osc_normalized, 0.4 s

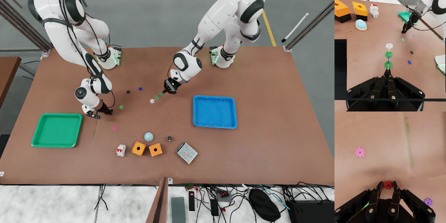R 492 -460 12, 1 0 -100, -20 -98 0, 38. L 352 -7 110, 14 -64 -76, -69 -61 38, 2. Camera 848 29 1043, -34 -1 -94, 0 100 -1

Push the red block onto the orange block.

[0.000, 0.000, 0.011, 0.001, 0.004, -0.003, 0.99, 0.000, 0.000, 0.000, 0.000, 0.000, 0.000, 1.00]
